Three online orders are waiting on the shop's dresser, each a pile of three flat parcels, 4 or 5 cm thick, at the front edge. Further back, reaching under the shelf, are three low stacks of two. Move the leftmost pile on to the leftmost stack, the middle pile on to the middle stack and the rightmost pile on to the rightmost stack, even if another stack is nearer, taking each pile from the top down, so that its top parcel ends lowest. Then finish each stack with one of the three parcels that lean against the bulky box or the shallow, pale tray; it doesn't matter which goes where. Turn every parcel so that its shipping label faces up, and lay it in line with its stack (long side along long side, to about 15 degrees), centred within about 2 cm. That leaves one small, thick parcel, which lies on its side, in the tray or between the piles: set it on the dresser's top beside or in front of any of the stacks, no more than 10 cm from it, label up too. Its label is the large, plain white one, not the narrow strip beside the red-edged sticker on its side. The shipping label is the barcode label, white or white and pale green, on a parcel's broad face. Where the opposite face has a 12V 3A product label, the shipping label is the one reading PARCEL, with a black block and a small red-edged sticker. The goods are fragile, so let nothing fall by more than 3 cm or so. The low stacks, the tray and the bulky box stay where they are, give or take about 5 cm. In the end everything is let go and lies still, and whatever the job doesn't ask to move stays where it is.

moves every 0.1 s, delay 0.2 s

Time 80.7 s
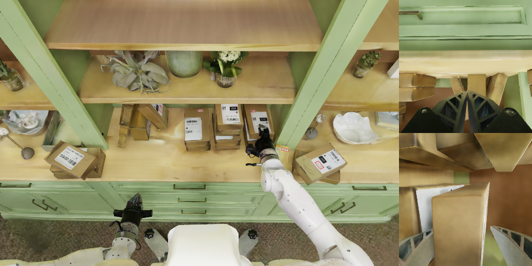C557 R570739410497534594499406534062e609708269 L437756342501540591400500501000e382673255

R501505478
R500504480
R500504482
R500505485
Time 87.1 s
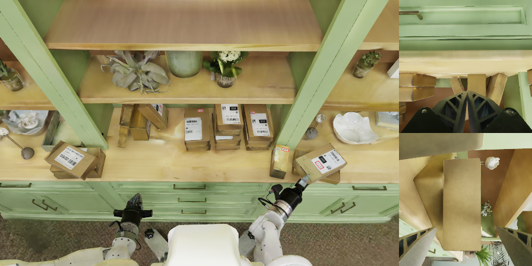C557 R617755356570507572505400505073e559732227 L437756342501540591400500501000e382673255

R506501504
R504501503
R504502504
R505502505
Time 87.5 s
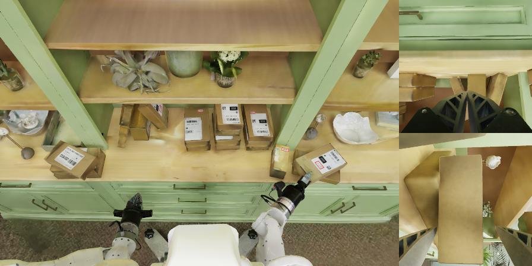C557 R620755359570507572505400505073e558733229 L437756342501540591400500501000e382673255

R505501505
R505501505
R505501504
R503502503
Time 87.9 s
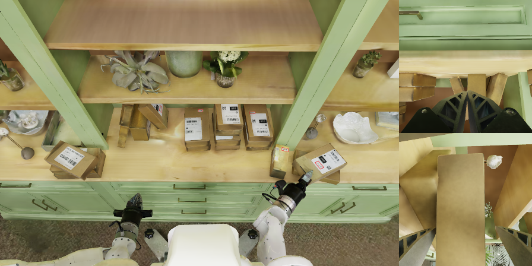C557 R622755361570506572504400505073e559733231 L437756342501540591400500501000e382673255

R502501501
hold
hold
hold
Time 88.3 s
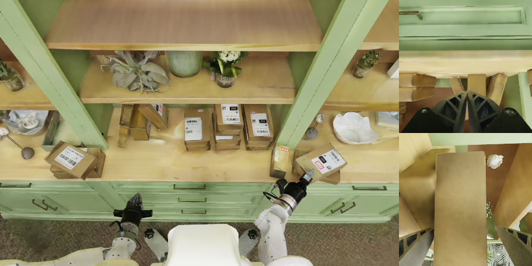C557 R622756362570506571504400505073e560733232 L437756342501540591400500501000e382673255

hold
R500501500500500500460
R500501500500500500460
R500500500500500500460
R500499500500500500460
R500500500500500500460
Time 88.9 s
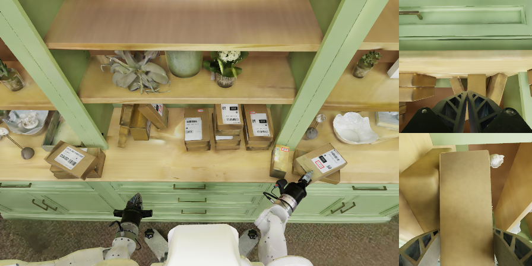C557 R622756362570507571505400505049e560733232 L437756342501540591400500501000e382673255

R500499500500500500460
hold
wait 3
R500491498501498498490
R501482496502497496490
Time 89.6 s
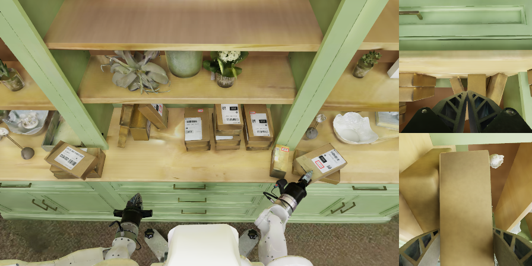C557 R622756362570507571505400505049e560733231 L437756342501540591400500501000e382673255

R503478490504494492490
R504476486506492488490
R504479481507490486490
R501479480508489486490
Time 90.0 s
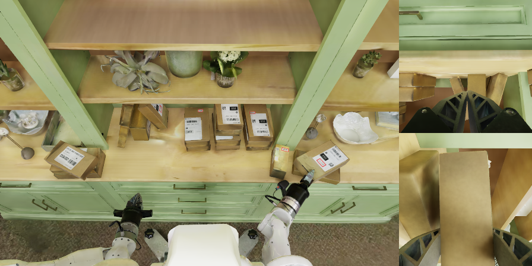C557 R622748359563496577494400499048e563731226 L437756342501540591400500501000e382673255

R497480479508489487490
R493479480508489488490
R488479480508488489490
R484479480509487490490
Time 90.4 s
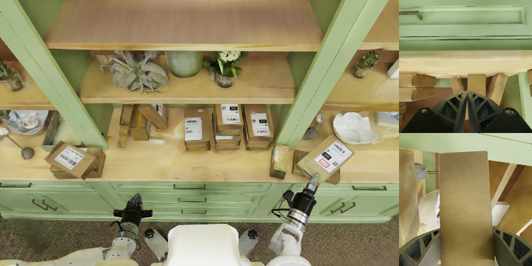C557 R620738352547475585477404484048e568726218 L437756342501540591400500501000e382673255

R477480481508486492490
R471480482507485494490
R468482484506486496490
R469483487505487497490
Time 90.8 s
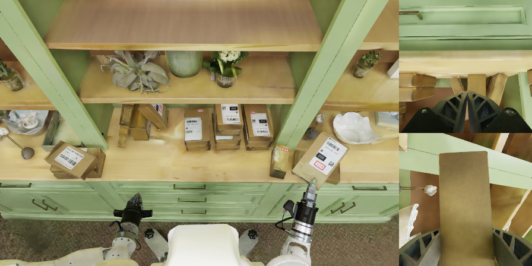C557 R610729344525460588472410467048e573721212 L437756342501540591400500501000e382673255

R472486491504489498490e513488492
R471487492502489499490e513487491
R467486493501488500490
R468486492501489500490
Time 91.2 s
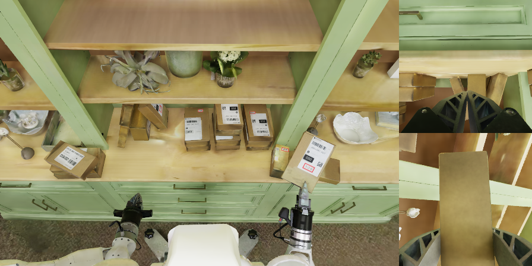C557 R598723340509454589475413458048e577716208 L437756342501540591400500501000e382673255

R468484494500488501490
R467483495499487502490
R469483495498488501490
R471482503495486501490e523477495
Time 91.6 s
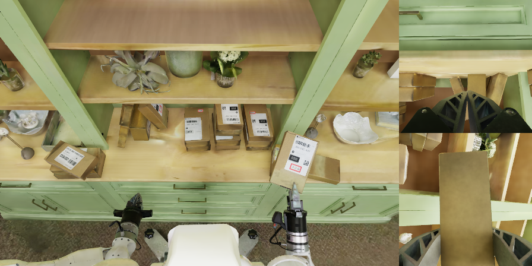C557 R585717338494455589484412454048e582709204 L437756342501540591400500501000e382673255

R472479511492484502490e531474499
R480483523491487502490
R488490531490490501490
R494492530492493500490
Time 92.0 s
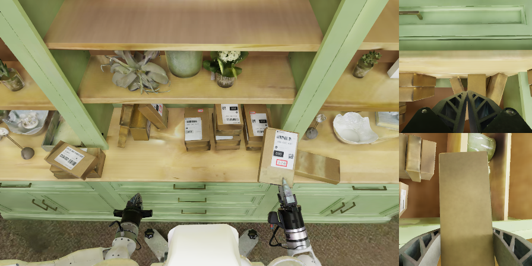C557 R575712342478465591495407463048e590703204 L437756342501540591400500501000e382673255

R497493531493494500490
R499498534492495501490
R500496524496497500490
R501498525496498500490e517501521
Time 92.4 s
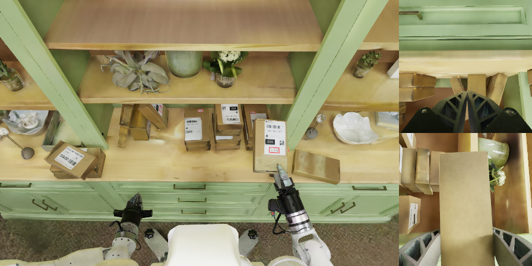C557 R573712356470478593499403476048e599701211 L437756342501540591400500501000e382673255

R502504532493498500490e521500527
R501501526496498499490
R501501526496499500490
R502505532493499501490
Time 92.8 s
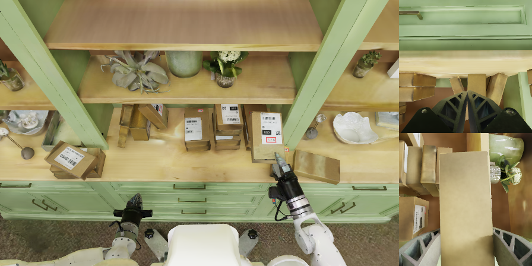C557 R573712366467484593499401483048e605702220 L437756342501540591400500501000e382673255

R502501525496499500490
R502500525497499500490
R502506532494499500490
R502502527496499500490e512497527
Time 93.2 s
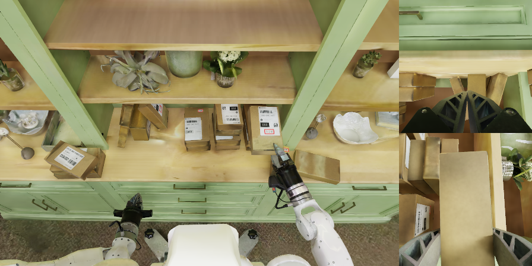C557 R574715376466493594500400492048e610703229 L437756342501540591400500501000e382673255

R502500527496500500490e511496527
R503506532494500500490
R503502525497499500490
R503501526497499500490
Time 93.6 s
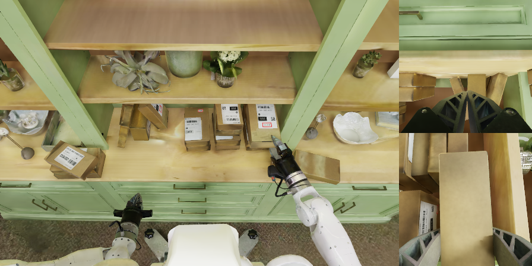C557 R575719388465501594500400501048e613703239 L437756342501540591400500501000e382673255

R503505531494500500490
R502501524497500500490
R501498522498500500490
R502503523496500500490
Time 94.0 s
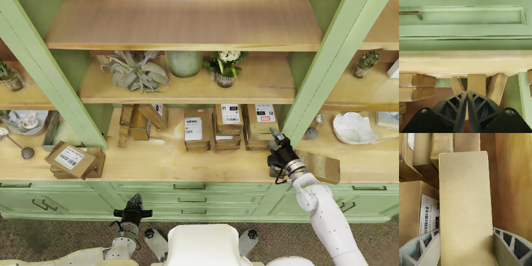C557 R576721398465507593499400507048e614704249 L437756342501540591400500501000e382673255

R502500520
R502499517499500501490
R501502515498500501490
R501501513
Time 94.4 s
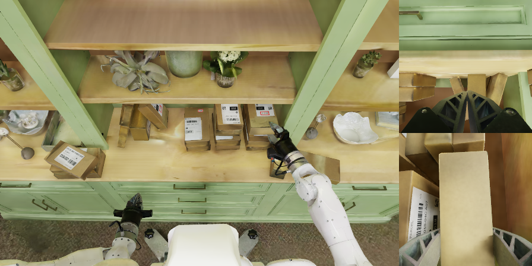C557 R576723405464512593499401512048e613706256 L437756342501540591400500501000e382673255

R500499510499500501490
R500502506
R501502503
R500504502
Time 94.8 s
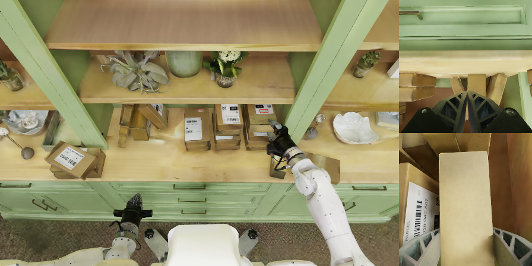C557 R577724409464514592499401515048e612707260 L437756342501540591400500501000e382673255

R500504502
R500504502
R500503502
R500500502
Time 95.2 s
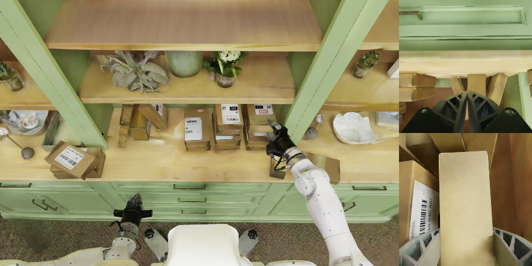C557 R577727409464514592499401515048e611708260 L437756342501540591400500501000e382673255

R500498502
R500497501
R500497501
R499497501
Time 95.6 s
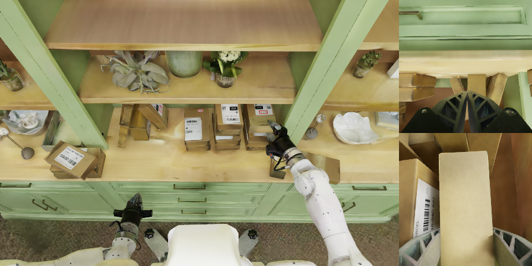C557 R577727409464514592499401515048e611708261 L437756342501540591400500501000e382673255

R499497501
R500498501
hold
hold
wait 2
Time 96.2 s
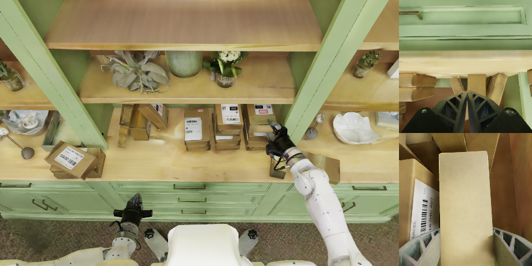C557 R577727410464513592500401514048e611708261 L437756342501540591400500501000e382673255

R499502501494500496520
R498504502489500492520
R497503502487499491517
R496502502487498491500
R501499494492499494500
